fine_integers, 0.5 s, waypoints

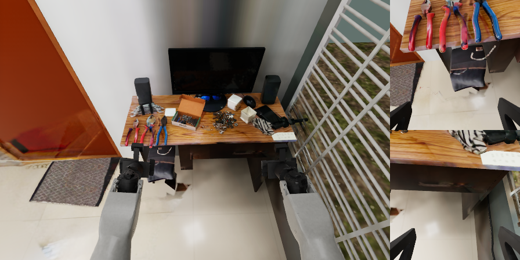R 586 -277 91, 77 -5 -63, 3 -99 12, 89. L 586 303 94, 77 10 -63, 0 -99 -15, 89. Base. Camera 161 61 826, 63 0 -77, 0 -100 0
58566,-27711,9127,27546,1131,12960,8891,58618,30306,9388,-27221,930,-12740,8893,0,0,0

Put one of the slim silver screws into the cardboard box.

58566,-27711,9127,27546,1131,12960,8891,58620,30306,9389,-27209,928,-12766,8892,2414,507,-328
